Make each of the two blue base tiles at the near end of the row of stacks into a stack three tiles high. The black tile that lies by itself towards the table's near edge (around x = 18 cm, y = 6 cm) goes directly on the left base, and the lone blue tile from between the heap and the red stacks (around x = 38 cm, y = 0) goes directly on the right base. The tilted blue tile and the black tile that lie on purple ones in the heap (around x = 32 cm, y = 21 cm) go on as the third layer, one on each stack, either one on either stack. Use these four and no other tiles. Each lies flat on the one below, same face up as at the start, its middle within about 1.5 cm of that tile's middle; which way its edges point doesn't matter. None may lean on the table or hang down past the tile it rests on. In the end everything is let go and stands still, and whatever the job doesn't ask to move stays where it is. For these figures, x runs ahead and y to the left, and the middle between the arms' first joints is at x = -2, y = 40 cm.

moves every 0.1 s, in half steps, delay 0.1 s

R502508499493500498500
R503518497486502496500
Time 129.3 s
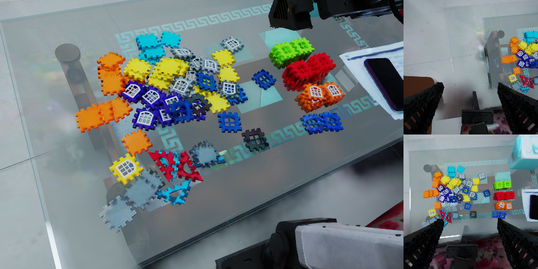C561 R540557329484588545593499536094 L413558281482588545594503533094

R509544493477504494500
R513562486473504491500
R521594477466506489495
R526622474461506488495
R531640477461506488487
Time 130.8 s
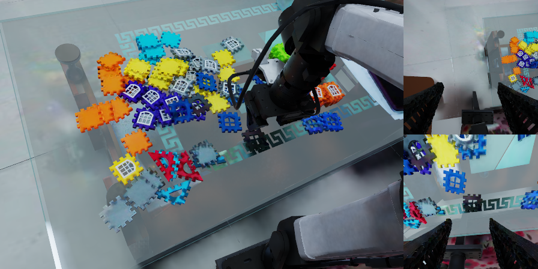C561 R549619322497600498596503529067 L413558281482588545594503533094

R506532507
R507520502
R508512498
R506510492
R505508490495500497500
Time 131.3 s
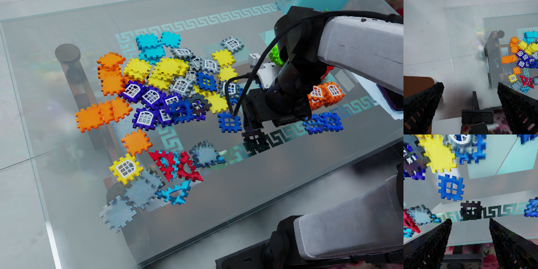C561 R549622324497600501596502529067 L413558281482588545594503533094

R507508488495500495500
R507508488493500496500
R505508488493500498500
R504504491
R502502491
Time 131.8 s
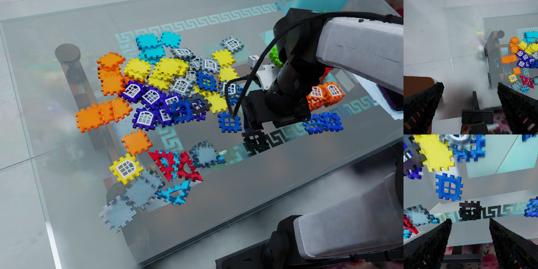C561 R550624324499600500596501529067 L413558281482588545594503533094

R502500493
R500500494
R500500494
R500500494
R500500494
R500500494
R499500496
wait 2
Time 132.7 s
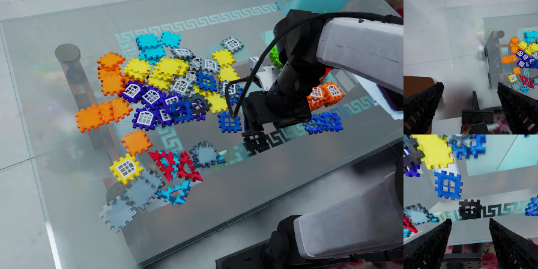C561 R550624323499600499596502529067 L413558281482588545594503533094

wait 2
R500510500
R499520498500502500500
R501536498502504499500
R501548504504506501500
R500546515508506500500
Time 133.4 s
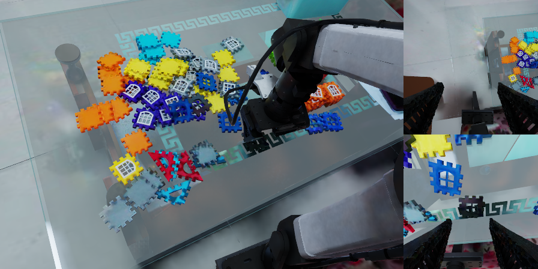C561 R550628319499600493596503529067 L413558281482588545594503533094

R500538523513506501500
R500526529515506500500
R500520529515504500500
R500512529513504501500
R499506525513504501500
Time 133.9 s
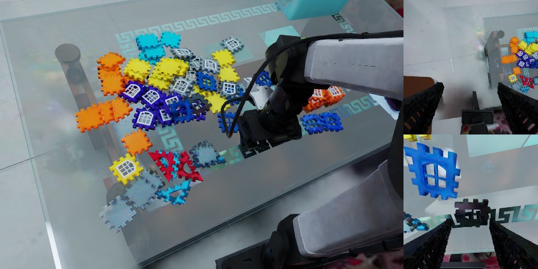C561 R550634318499600494596502529067 L413558281482588545594503533094

R498502523511504501500
R498502523511504501500
R498502523511504501500
R498502523511504501500
R499502519508504500500
R499502519508504500500
R499502519508502500500
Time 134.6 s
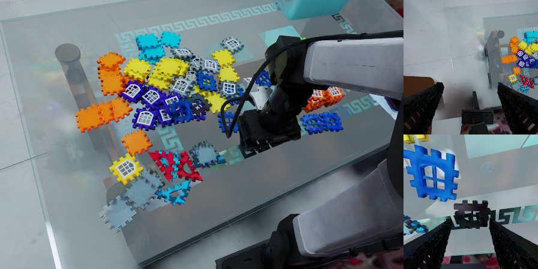C561 R550634319499600494596502527067 L413558281482588545594503533094

R501502516508500500500
R501502516508500500500
R501502516508500500500
R501502516506500500500
R500502515506500500500
R500502515506500500500
R500502515506500500500
R500502515506498500500
R500502515506498500500
R500502515506498500500
R500502515506500500500
R500502515506500500500
R500502515506498500500
R499502513506498500500
R499502513506498500500
R499502513506500500500
R499502513
R499502513
R499502513
R499502513
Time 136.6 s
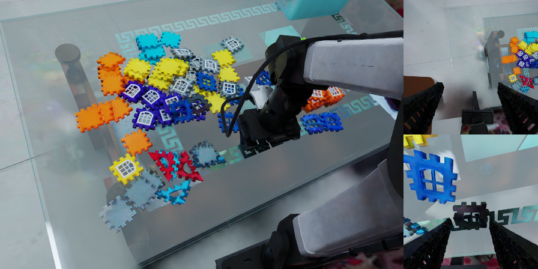C561 R550634319500600496597501526067 L413558281482588545594503533094

R499502511
R499502511
R499502511
R499502511
R499502511
R499502511
R499502511
R499502511
R498502509
R498502509
R498502509
R498502509504498501472
R498502509504498501472
R499500504502498501485
R498500501501498502492
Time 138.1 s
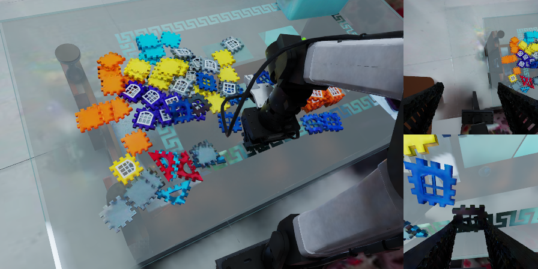C561 R550634321499600498597501526047 L413558281482588545594503533094

R498500501500498500492
R498500501500498500492
R500492500
R498482501
R500456500
R501428502500500500490
R525398514502502501490
R551376517500506500490
R590398516496506501490
R613428511490504501490
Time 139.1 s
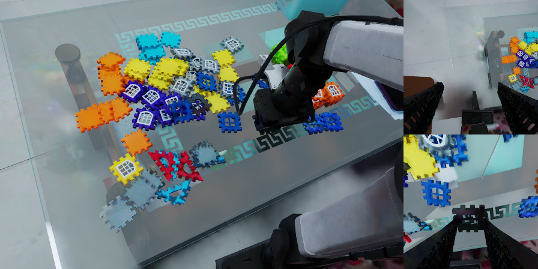C561 R558621329499600505598499520047 L413558281482588545594503533094

R618458506486500502490
R608476507482496503490
R587486506485492504490
R575484508487492504490
R551496502488490503490
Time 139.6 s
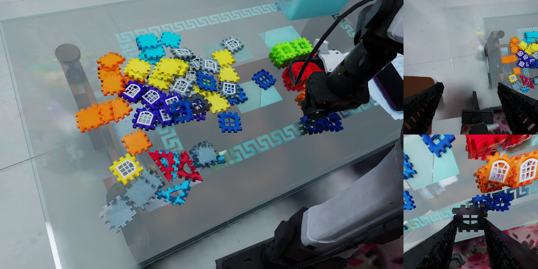C561 R583619335500600504599499513047 L413558281482588545594503533094

R530506498489490505490
R509510489489490505490
R502506491493492504490
R499496496496494501490
R497492497
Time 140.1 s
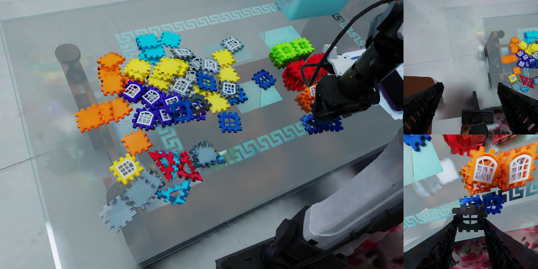C561 R587622335499600501599501515047 L413558281482588545594503533094

R496492493496496501490
R495492491494496502490
R493492491495496504490
R493492490495496504490
R493492490495496504490
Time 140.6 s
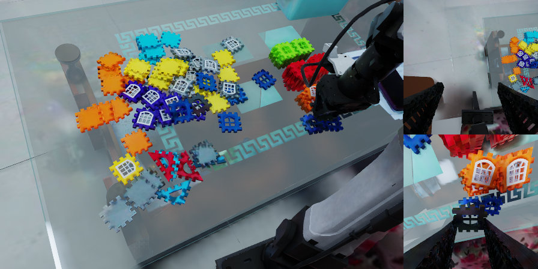C561 R588622336500600501599500516047 L413558281482588545594503533094

R495492489494498502490
R495492491
R496492495
R500494500
R501496502
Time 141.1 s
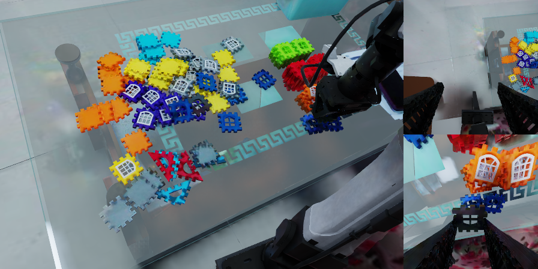C561 R587621334498600499599502517047 L413558281482588545594503533094

R501498502
R500498500
hold
R501510498500498500490
R501520496
R499538496500494500490
R497558497500494500490
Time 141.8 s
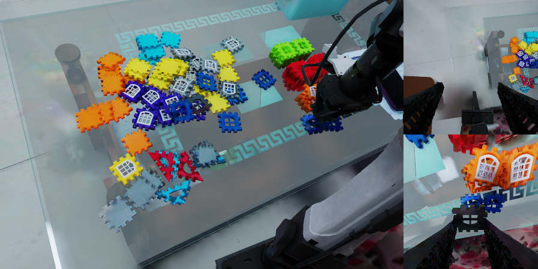C561 R587622334499600499598502518047 L413558281482588545594503533094

R497566497
R501562502
R502548508
R503538510506498498490
R502530506
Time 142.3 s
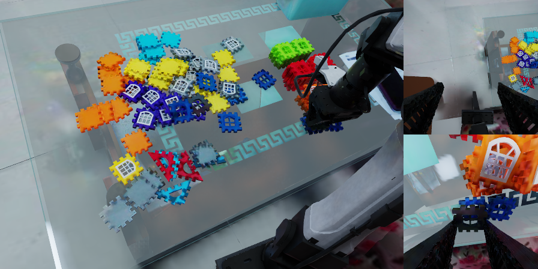C561 R587629334498600497598502519047 L413558281482588545594503533094

R501524502
R498522499
R497520497
R497520497
R497520497
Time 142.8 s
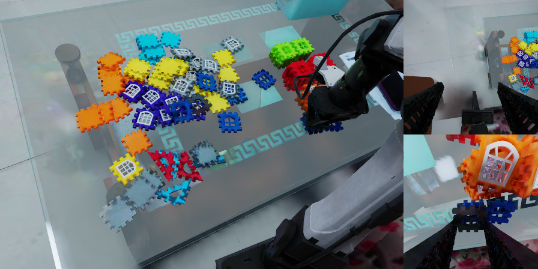C561 R587630334499600498598502519047 L413558281482588545594503533094

R498516499
R498510501
R501504502
hold
hold
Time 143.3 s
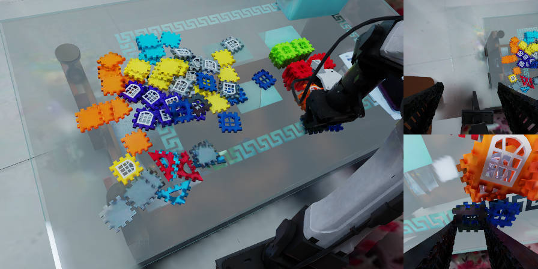C561 R587632334499600499598501520047 L413558281482588545594503533094

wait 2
R499504498
R499508498
R499506498500500500514
R500504500500500500509
R501502502500500500506
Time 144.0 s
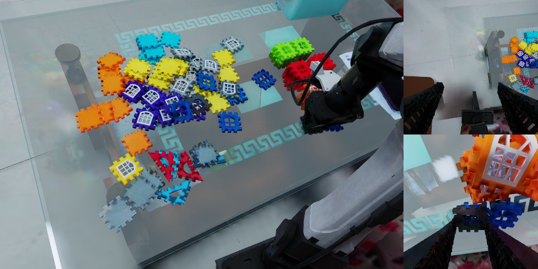C561 R587633334499600499598502520057 L413558281482588545594503533094

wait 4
R500496500
R500492500
R500478500
R500464500
R498442501
R498422501
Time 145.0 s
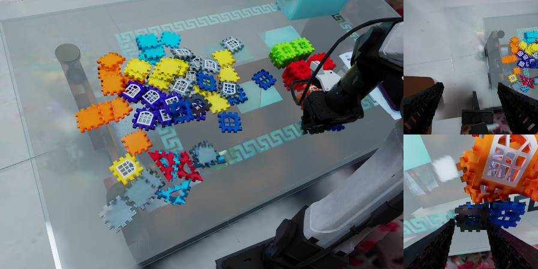C561 R587632334498600498598502520056 L413558281482588545594503533094

R481406493507514496500
R462398484513530494500
R427412485519550493506
R401440487519564494506
R402468514520578496510
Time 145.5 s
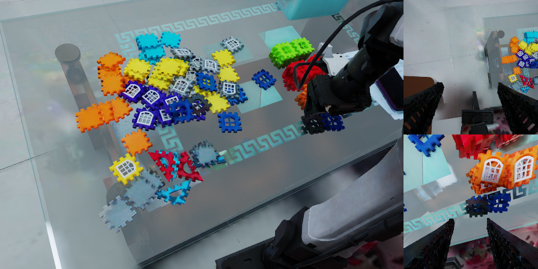C561 R578620334501600506600498506061 L413558281482588545594503533094

R420478548523590493507
R449478583530598489509
R463478604536602488506
R478478619538600487506
R483474623540596487500
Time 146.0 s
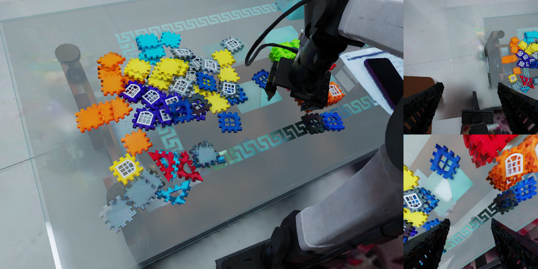C561 R563621344511599511591494459074 L413558281482588545594503533094

R489474615538586487500
R492476609534578488500
R501484591526558490500
R508492579521538492500
R512500557515524494500
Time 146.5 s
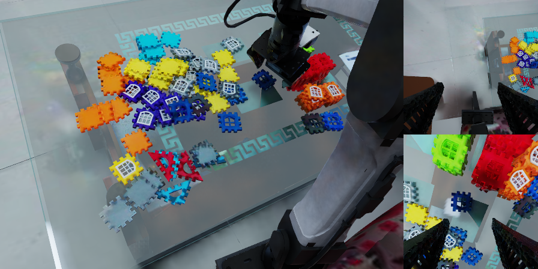C561 R560623361522596516569496428076 L413558281482588545594503533094

R513506546513514494500
R510506537513510496500
R509502533513508496500
R508496529513508496500
R509496523512506497500
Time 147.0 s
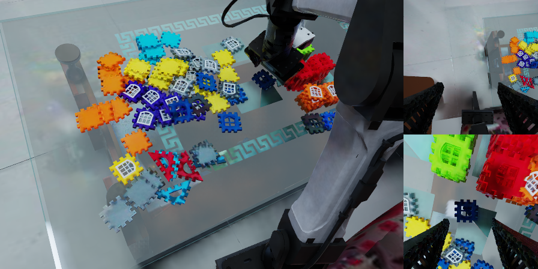C561 R560627365523596517567497426076 L413558281482588545594503533094

R509494516509506495500
R508494512507506496500
R507494509507506496500
R509494508505506496500
R508494506505506496500
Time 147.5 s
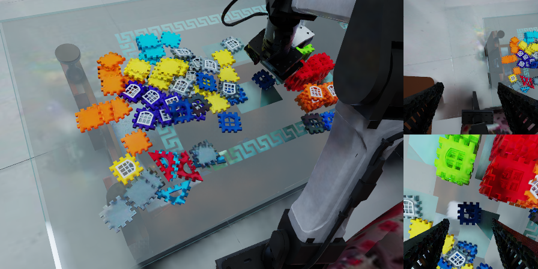C561 R560627366523595519567499425076 L413558281482588545594503533094

R508494506505506495500
R508494506505506496500
R505494505503504497500
R505496503
hold
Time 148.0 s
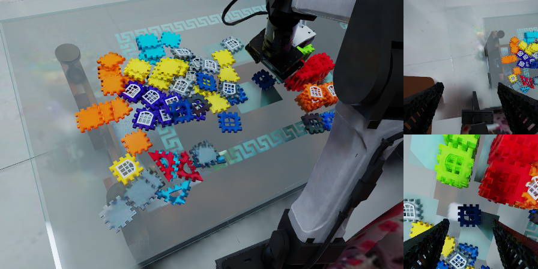C561 R561627367525595520565499424076 L413558281482588545594503533094

hold
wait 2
R499506502
R499514502
R499526502500502500500
R500540500
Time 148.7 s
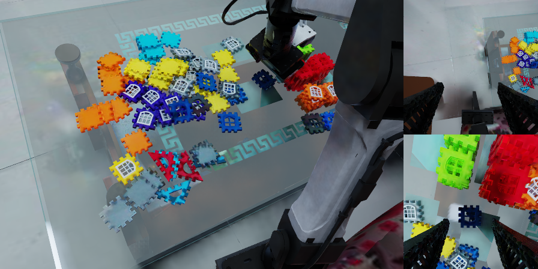C561 R561627368526594522564500424076 L413558281482588545594503533094

R499546498
R499542498
R499530502
R499522502
R501516502
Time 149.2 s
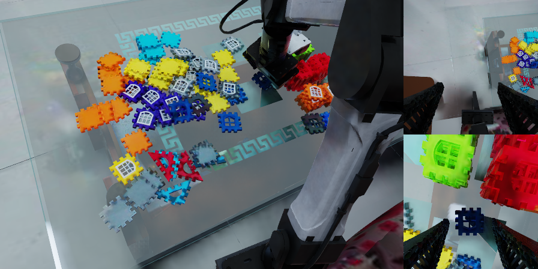C561 R562633368526594521564500423076 L413558281482588545594503533094

R499512498
R499512496
R499510496
R500510494
R501510496
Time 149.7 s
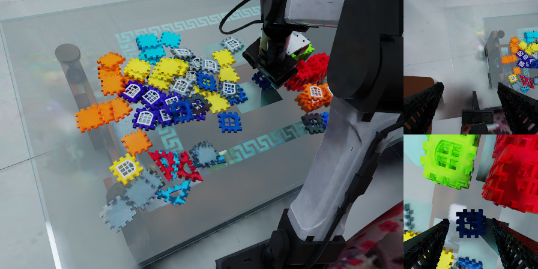C561 R562634368526594521564500423076 L413558281482588545594503533094

R499506496
hold
hold
hold
hold
R500500500500500500462
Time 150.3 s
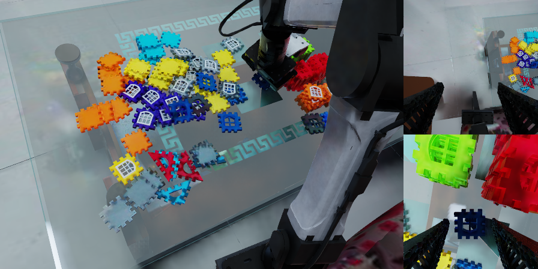C561 R562635368526594520564499423076 L413558281482588545594503533094

R500500500500500500462
R500500500500500500480
R500500500500500500492
R500500500500500500492
R500500500500500500492
R500492500
R498484499
R497460497
R495436495
R493406477502486499490
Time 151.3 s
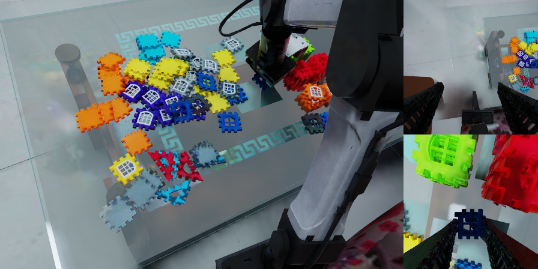C561 R562635367526595519563498423047 L413558281482588545594503533094

R492378459504470501490
R507384421506448500490
R519414384502430501490
R534456365497416503490
R544472379502406506490
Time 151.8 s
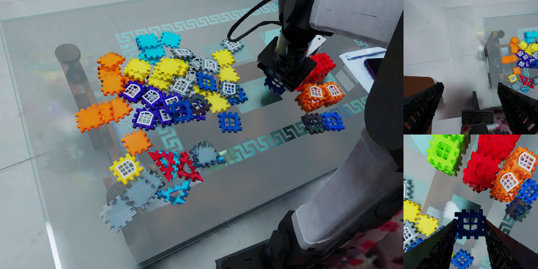C561 R566621347522595522580496440047 L413558281482588545594503533094

R562474420508398506490
R577470449512390507490
R595472496514390506490
R600476521514390506490
R589482543516402506490
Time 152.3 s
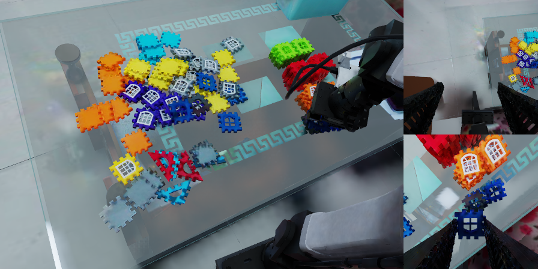C561 R588621331506597525599498484047 L413558281482588545594503533094

R582488554516414506490
R546504545514436506490
R522520540514456506490
R497524532512470507490
R495520533514480506490
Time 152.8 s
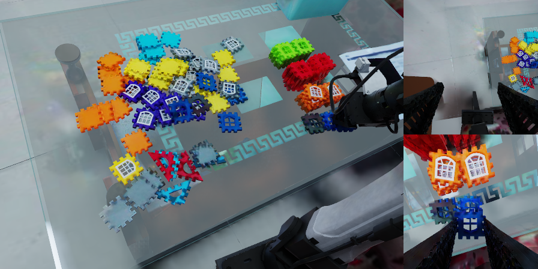C561 R601628335495597525599501515047 L413558281482588545594503533094

R495512535516486506490
R492510531516490506490
R491506526514492506490
R488504522514492506490
R489498520512492507490
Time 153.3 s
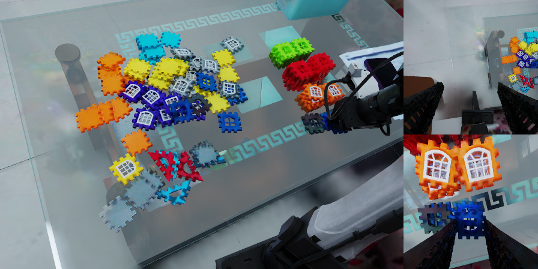C561 R603632337496596527599500517047 L413558281482588545594503533094

R487496518512492507490
R486496516510492507490
R485496515510492507490
R485494513509492508490
R485494513509492508490
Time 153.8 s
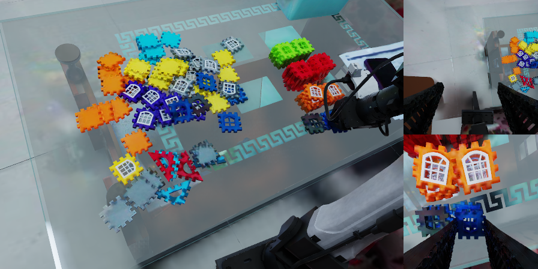C561 R603632338496596529598499517047 L413558281482588545594503533094

R486496510509494508490
R490496509506496507490
R493496506505498505490
R497496505
hold
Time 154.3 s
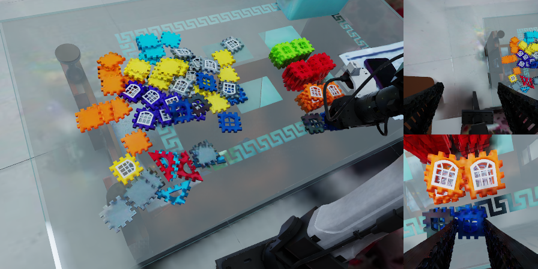C561 R601632340491594532598502520047 L413558281482588545594503533094

hold
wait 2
R505500503
R507502504
R507502504499500498514
R507502504499500498509
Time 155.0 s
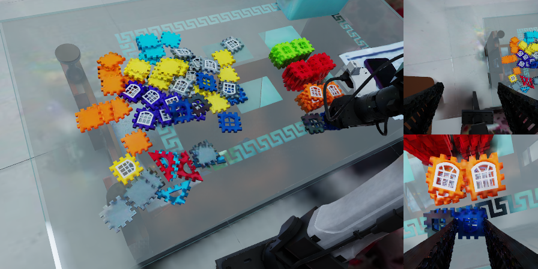C561 R600632340491594532598503520049 L413558281482588545594503533094

R507498504499500498506
R507498504
R507496504
R507496504
R508496506
R505486505
R505476505
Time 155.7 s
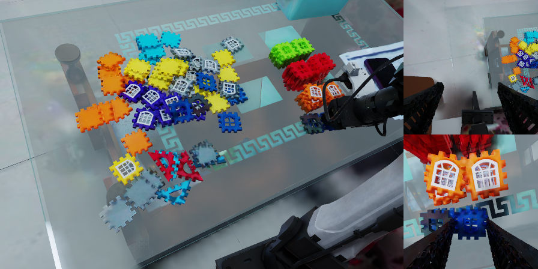C561 R601633340490594532598503521056 L413558281482588545594503533094

R502448499
R496424493
R455414482498498499500
R417408472499496498500
R372430468498496501500
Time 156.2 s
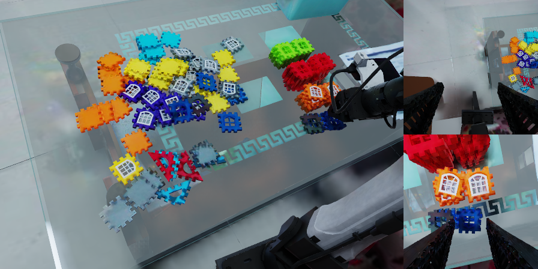C561 R599622342492593535597500523056 L413558281482588545594503533094

R340462463493496504500
R332492459487500506500
R339498461487502506500
R349494466490506503505
R354490471494508502505
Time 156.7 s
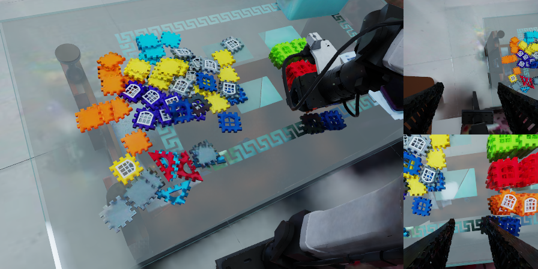C561 R564617340485593532594503535058 L413558281482588545594503534094

R357492472494510500500
R359494474494510500500
R365494478496512499500
R370494483499514498500
R379492491501516498500
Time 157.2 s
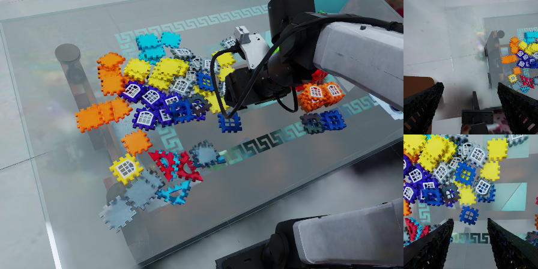C561 R530616335480595526590507543060 L413558281482588545594503534094

R385492504503516497500
R402498515508518498500
R418504519510518497500
R452518520510518497500
R476528524510518499500
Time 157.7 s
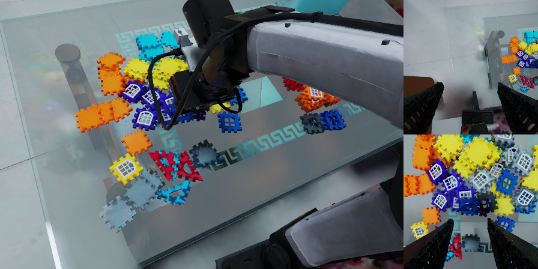C561 R508620332481596523590507543060 L413558281482588545594503534094

R495522524512516499500
R501518518512512499500
R505516509508510498500
R507514502505508496500
R509510502505506495500
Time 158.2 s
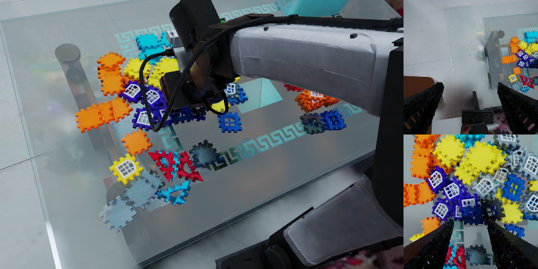C561 R507622335481594527592508539060 L413558281482588545594503534094

R510508499505506495500
R510508499503506495500
R510508499503506495500
R508506500503506495500
R506504500503504497500
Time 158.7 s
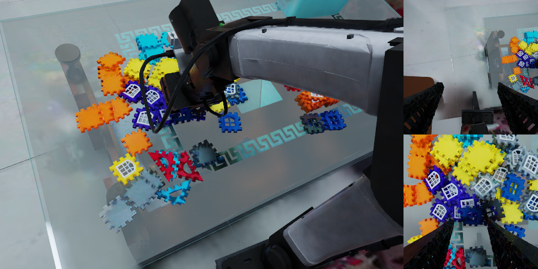C561 R507623335482594528592506538060 L413558281482588545594503534094

hold
hold
R501496502
R498496501
R500496500
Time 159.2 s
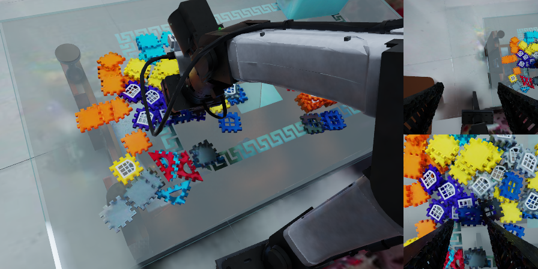C561 R508624335484594529593505537060 L413558281482588545594503534094

R500496500
R500496500
hold
R500496500
hold
R498504501498500501500
R498510501496502501500
R499522502496504499500
R497534503494506500500
R497540505494504500500
R499544502494504500500
R498536501
R499530502
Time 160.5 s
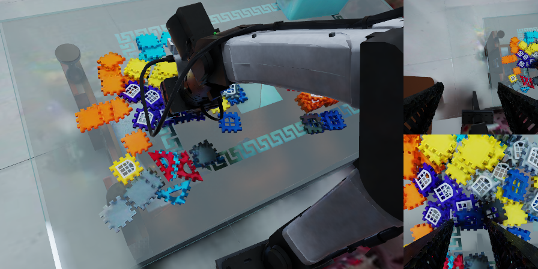C561 R508628336484595528594505535060 L413558281482588545594503534094

R499524502
R500520500
R501520498
R501520496493500498500
R501520496493500498500
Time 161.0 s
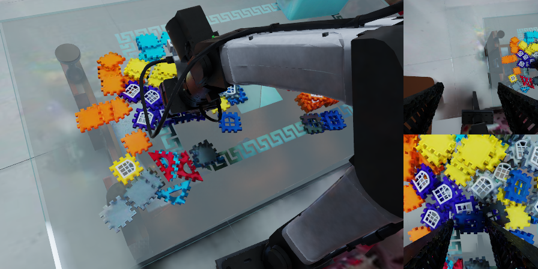C561 R507629336484594529594505535060 L413558281482588545594503534094

R501518496493500498500
R501512498
R500504500
hold
hold
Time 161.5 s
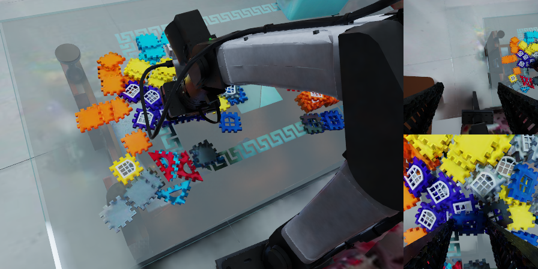C561 R508631336485595527594505535060 L413558281482588545594503534094

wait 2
R498498501501500502478
R498498501501500502478
R498498501501500502488
R498498501501500502492
R498498501500500500492
